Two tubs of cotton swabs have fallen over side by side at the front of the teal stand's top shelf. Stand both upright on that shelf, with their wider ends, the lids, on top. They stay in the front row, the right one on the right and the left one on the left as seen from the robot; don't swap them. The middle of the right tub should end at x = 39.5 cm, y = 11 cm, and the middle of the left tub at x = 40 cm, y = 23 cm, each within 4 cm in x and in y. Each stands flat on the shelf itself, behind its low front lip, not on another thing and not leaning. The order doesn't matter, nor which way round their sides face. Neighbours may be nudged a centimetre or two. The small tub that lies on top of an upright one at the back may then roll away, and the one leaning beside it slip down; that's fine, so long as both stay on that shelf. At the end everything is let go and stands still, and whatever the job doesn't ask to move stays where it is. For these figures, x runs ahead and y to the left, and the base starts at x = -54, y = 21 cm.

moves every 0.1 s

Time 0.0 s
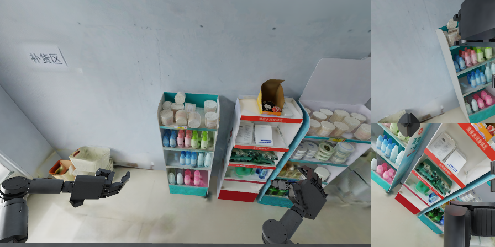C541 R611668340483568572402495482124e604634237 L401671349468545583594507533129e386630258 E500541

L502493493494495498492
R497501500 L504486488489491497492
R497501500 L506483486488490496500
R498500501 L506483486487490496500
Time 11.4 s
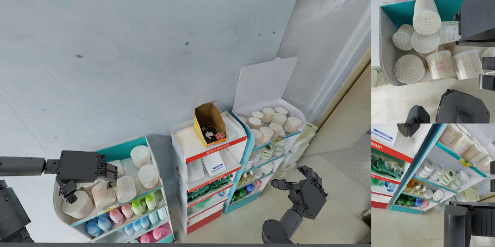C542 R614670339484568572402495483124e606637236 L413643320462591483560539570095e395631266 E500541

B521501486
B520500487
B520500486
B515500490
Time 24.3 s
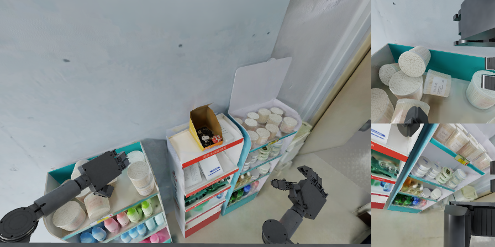C541 R610667337484568572402495483124e602633234 L413645335442580515523499597102e410630224 E500541

L479507496486507497500
L484512495485508497500
L487515495485508497500
L489516494485507497500e480499533
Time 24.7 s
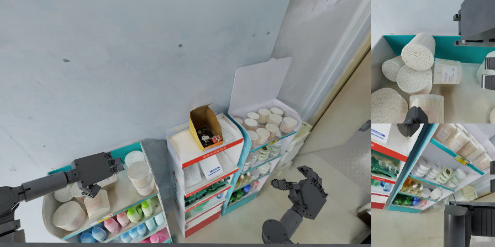C541 R610667337484568572402495483124e602633234 L407650333447585502535519592102e398633239 E500541

L490516494485507496500e483497531
L490517494484507496500
L489517494484507496500
L490517494485507496500
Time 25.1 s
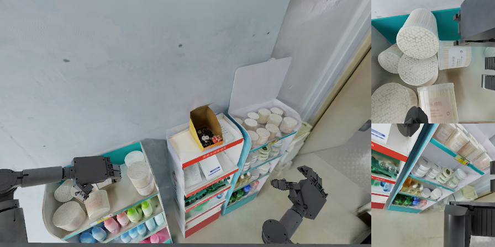C541 R610667337484568572402495483124e602633234 L403658330452587487545537581102e390631251 E500541

L490517494485507497500
L491515494486507497500
L492512495488506497500
L494508497492504498500
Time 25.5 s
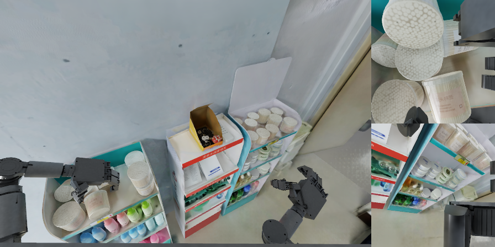C541 R610667337484568572402495483124e602633234 L399664327455586475554549568102e384627260 E500541

L496505498495502499500
L498503499
hold
hold
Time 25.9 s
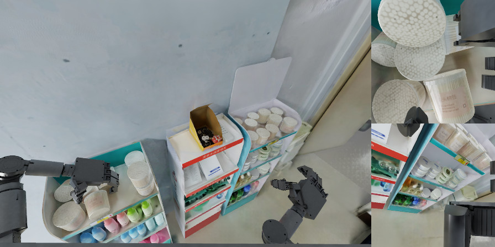C541 R610667337484568572402495483124e602633234 L399665327455585472555551566102e383627261 E500541

hold
L499508500
L499515500
L499517500
L499516500
